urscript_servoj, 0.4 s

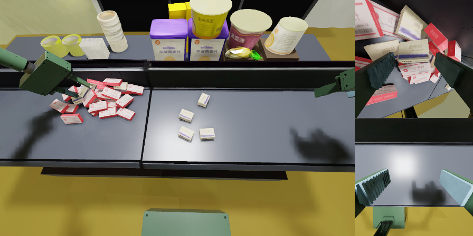R joints 165 -59 -110 -91 49 132 25, 624 -408 191, 37 0 -93, -1 -100 0, 86. L joints -142 -60 115 -73 -64 97 -43, 731 449 68, 18 -41 -89, 36 -82 45, 69. Torso joints 572. Base. Head 14 41. Camera 365 32 520, 46 3 -89, 2 -100 -2
servoj([2.8845, -1.0232, -1.9187, -1.5963, 0.8606, 2.2980, 0.4287]) # right
rq_move(0) # right
servoj([-2.4807, -1.0449, 1.9991, -1.2824, -1.1096, 1.7016, -0.7437]) # left
rq_move(49) # left
set_torso([0.572])
set_base([0.000, 0.000, 0.0000])
set_head([0.2453, 0.7132])

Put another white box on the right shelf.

servoj([-2.4726, -1.0503, 2.0019, -1.2824, -1.1037, 1.6907, -0.7437]) # left
rq_move(51) # left
set_base([0.000, 0.000, 0.0007])
set_head([0.2429, 0.7115])
